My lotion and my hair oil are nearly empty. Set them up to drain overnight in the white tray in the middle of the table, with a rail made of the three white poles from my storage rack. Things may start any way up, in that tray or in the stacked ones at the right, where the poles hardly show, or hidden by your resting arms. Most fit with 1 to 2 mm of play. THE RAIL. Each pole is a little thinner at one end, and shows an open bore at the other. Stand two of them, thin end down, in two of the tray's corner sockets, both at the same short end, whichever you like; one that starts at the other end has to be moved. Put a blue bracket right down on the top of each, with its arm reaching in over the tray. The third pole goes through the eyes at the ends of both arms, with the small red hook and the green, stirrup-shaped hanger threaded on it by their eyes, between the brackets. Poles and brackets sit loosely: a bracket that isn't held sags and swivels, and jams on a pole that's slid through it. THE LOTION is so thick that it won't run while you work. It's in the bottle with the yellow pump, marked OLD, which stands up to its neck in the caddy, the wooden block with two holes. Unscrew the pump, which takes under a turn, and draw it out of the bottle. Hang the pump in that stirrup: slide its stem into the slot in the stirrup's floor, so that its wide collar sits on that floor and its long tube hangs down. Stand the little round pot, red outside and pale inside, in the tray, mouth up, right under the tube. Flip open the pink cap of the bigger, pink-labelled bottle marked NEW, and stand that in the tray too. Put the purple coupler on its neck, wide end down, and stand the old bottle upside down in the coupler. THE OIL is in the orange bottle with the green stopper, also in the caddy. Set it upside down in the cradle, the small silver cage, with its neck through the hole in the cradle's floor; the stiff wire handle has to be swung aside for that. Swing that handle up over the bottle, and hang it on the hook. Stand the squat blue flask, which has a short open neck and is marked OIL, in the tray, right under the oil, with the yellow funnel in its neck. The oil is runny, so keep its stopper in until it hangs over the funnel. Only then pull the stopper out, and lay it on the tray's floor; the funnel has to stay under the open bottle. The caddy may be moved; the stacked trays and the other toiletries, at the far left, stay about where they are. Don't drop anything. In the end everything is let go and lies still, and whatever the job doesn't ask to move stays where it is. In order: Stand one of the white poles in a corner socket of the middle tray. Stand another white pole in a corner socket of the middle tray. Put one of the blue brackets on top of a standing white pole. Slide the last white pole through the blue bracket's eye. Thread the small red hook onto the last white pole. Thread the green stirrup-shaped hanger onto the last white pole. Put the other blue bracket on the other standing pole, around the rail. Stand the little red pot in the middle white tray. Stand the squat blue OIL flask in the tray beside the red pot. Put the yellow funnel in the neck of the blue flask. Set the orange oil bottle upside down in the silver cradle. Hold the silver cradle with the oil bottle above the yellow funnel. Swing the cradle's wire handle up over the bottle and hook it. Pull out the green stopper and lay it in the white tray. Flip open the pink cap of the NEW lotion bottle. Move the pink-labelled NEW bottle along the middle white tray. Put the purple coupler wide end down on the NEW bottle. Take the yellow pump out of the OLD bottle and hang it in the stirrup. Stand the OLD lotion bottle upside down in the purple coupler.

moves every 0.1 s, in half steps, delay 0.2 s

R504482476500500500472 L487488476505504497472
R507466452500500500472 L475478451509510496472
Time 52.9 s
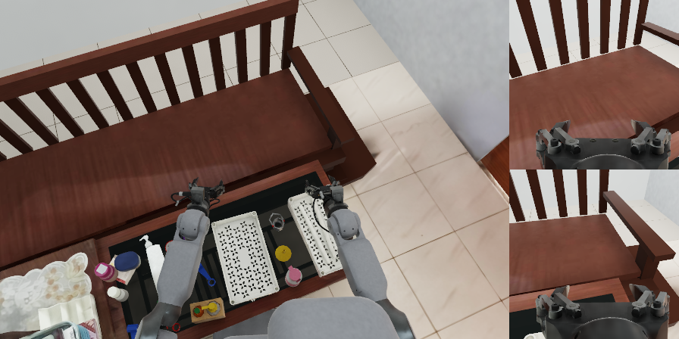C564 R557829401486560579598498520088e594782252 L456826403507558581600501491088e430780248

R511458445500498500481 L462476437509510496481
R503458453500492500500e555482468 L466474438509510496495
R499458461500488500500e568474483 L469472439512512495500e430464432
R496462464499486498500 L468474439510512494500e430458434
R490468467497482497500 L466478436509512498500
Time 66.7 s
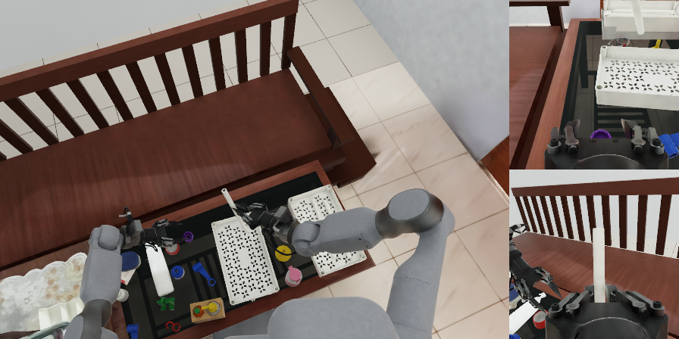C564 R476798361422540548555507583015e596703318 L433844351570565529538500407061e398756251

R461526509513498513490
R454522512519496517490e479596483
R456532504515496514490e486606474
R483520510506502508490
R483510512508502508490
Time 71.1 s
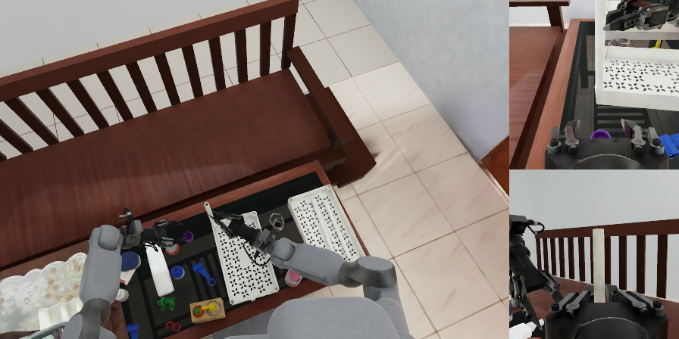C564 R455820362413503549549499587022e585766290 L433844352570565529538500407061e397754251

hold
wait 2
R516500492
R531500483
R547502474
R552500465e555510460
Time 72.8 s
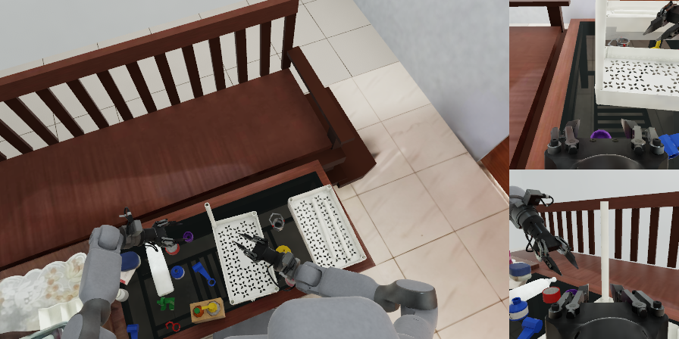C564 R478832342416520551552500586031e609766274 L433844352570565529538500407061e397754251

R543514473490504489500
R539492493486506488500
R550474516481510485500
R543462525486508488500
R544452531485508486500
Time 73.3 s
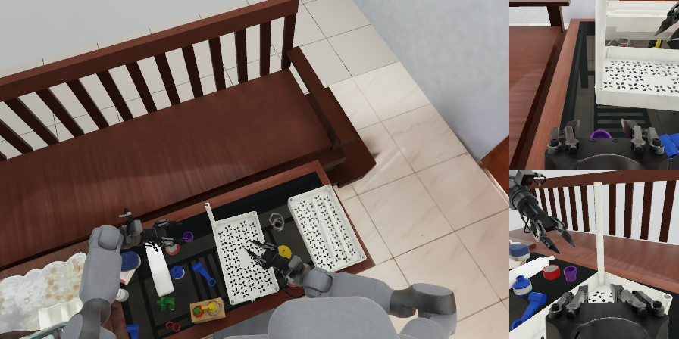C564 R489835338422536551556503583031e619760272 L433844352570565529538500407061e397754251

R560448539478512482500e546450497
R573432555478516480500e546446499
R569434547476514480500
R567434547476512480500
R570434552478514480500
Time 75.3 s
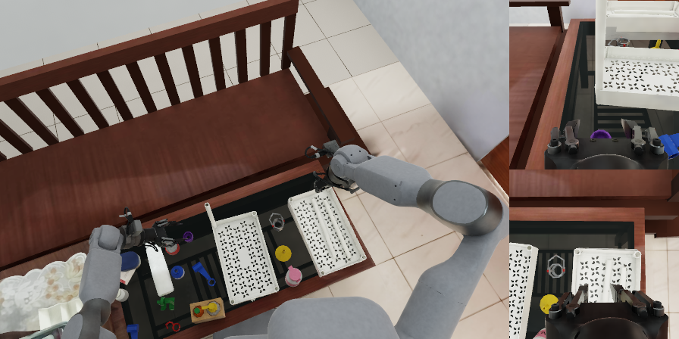C564 R554800374491599510591504542031e603668308 L433844352570565529538500407061e397754251

R513568489493506494500e441514531
R516568492493506494500
R516546494495504497500
R510546494497504497500
R508558492495506495500e462530522
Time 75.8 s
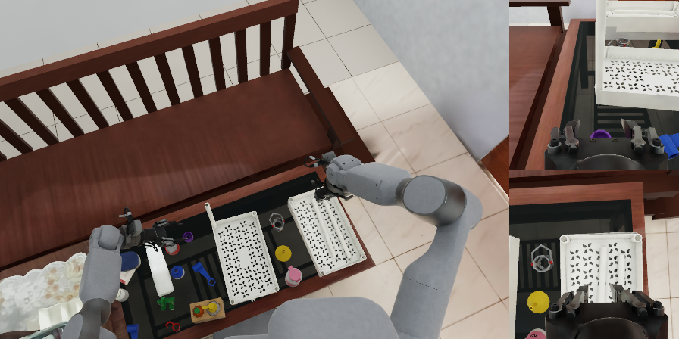C564 R558819370496600504593503536031e594676315 L433844352570565529538500407061e397754251

R512568484493506494500e459538523
R510544494
R511534498497504497500
R505534497
R505534495497502497500
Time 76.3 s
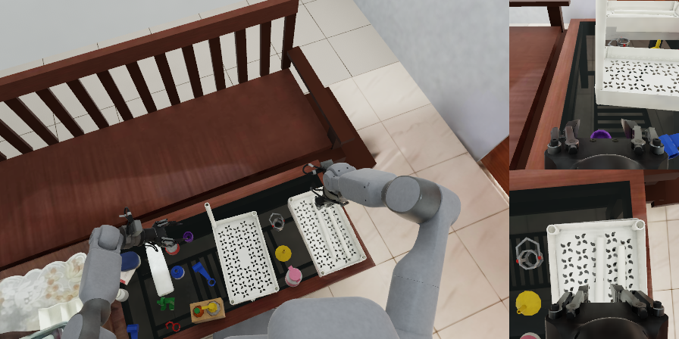C564 R560830369499600500595501532031e589683318 L433844352570565529538500407061e397754251

R505528495
R504522499499502498500
R504518499
R504514499498502500500
R504514499
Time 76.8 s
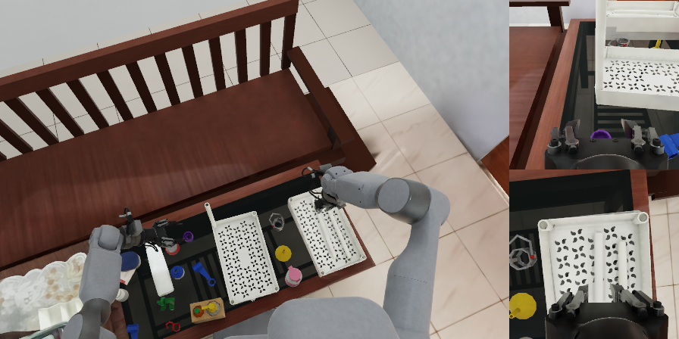C564 R561838367500600498595500531031e587689320 L433844352570565529538500407061e397754251

R502514499
R501514496499502498500
R500508498
hold
hold
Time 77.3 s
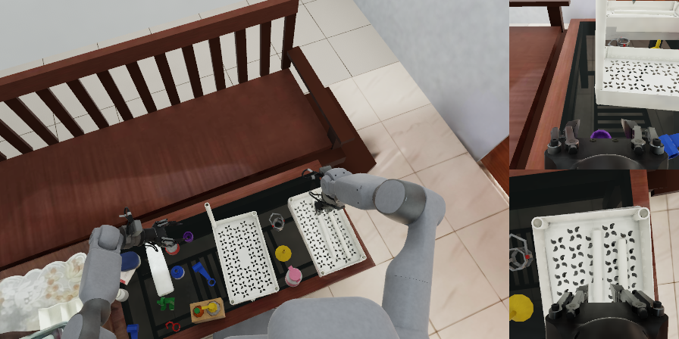C564 R562841367501600497596500529031e586692320 L433844352570565529538500407061e397754251

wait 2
R500522500
R500540500
R499538498
R500528502
R499524504
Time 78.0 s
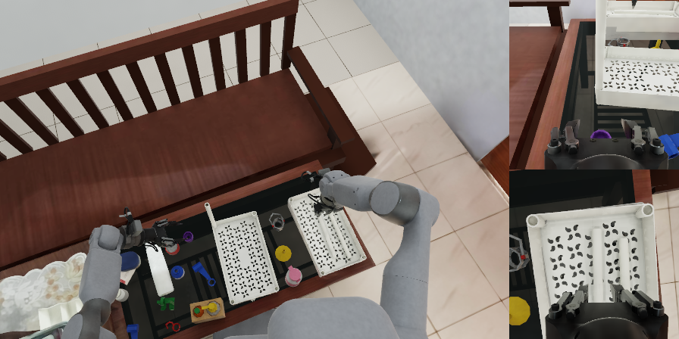C564 R562847366502600496596499529031e585696321 L433844352570565529538500407061e397754251

R500524502
R498520501
R498514501e506518499
R498514501e507518498
R500514502
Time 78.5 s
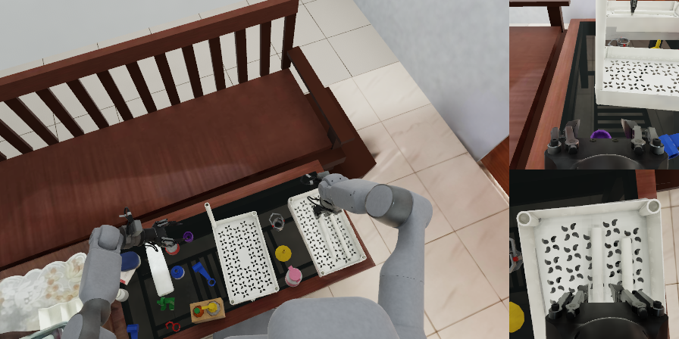C564 R562852367502600497596499529031e584701321 L433844352570565529538500407061e397754251

R502514500
R500510500
R498506501500498502469
R497502503500498502469
R498500501500500500481
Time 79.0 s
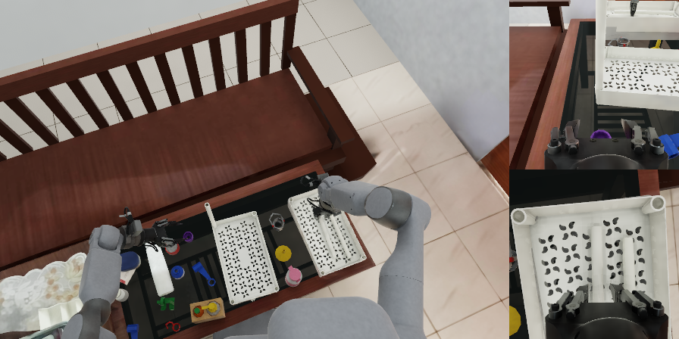C564 R562855367501600497596500529020e584704321 L433844352570565529538500407061e397754251

R498500500500500500488
R496500499500500500488
R496500499500500500488
hold
hold
hold
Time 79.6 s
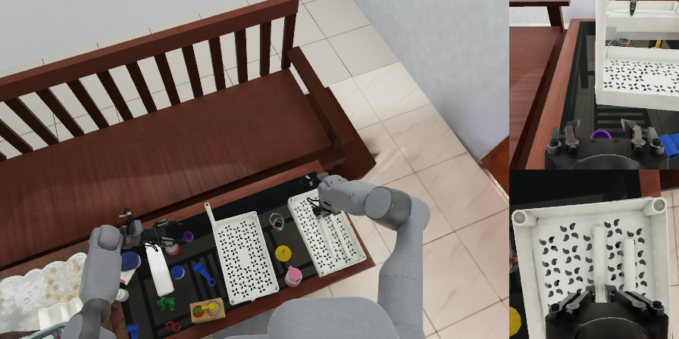C564 R562855367501600497596500529013e584703321 L433844352570565529538500407061e397754251

hold
R496466501502498500490
R493430502504496501490
R477406509512488503490
R462402505517480504490
R451404496517478504490
R453402499520478503490
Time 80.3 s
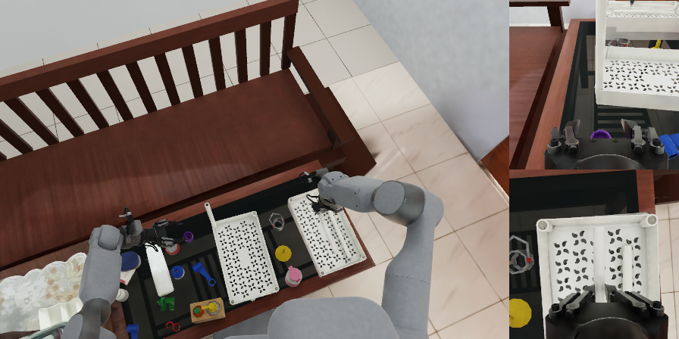C564 R557839368500600505593498537013e587690319 L433844352570565529538500407061e397754251

R451406500521478505490
R449412498523480508490e534438471
R451420498525482508490e540454471
R445426497524484512490
R445434499525486514490
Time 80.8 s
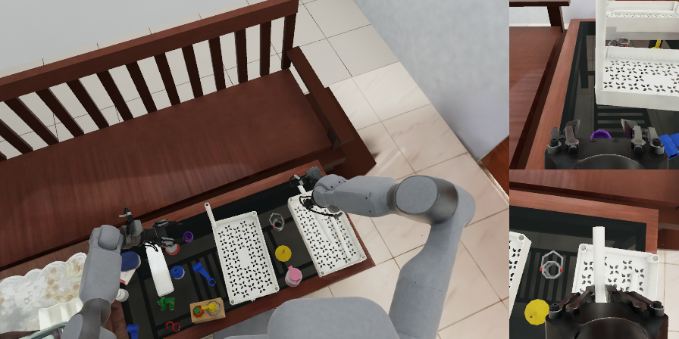C564 R546818370494597523585493552013e592673314 L433844352570565529538500407061e397754251

R448440502529486515490
R447452497529488517490
R448458496528490519490
R451468496528492519490e532524495
R451478498528494519490e528538503
